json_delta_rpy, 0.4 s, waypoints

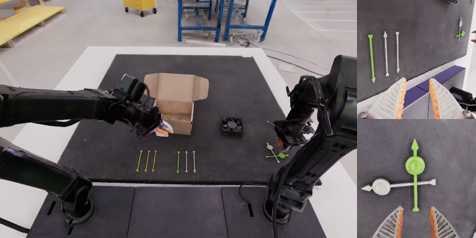R 219 -375 67, -1 0 -100, -99 -10 1, 26. L 212 37 155, 15 -73 -66, -1 -67 74, 21. Camera -220 2 629, 72 0 -69, 0 -100 0

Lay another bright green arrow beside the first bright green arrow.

{"right": {"position": {"x": -0.4, "y": 8.6, "z": -23.8}, "rotation": {"roll": -0.2, "pitch": -0.1, "yaw": 0.3}, "grip": 0.36}, "left": {"grip": 0.24}}
